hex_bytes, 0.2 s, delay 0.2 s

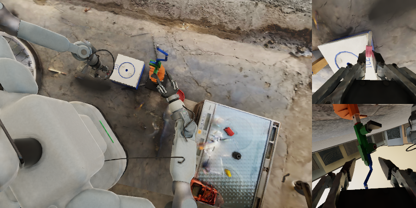R 26 855 245, -39 7 92, -90 -25 -36, 55. L -321 1105 331, 19 98 -7, -83 19 52, 14. Camera 1253, 0 99 11, 100 0 0

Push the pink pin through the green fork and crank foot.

82280280580180B7FD7276A16186CE8FA7EC7A7FFF
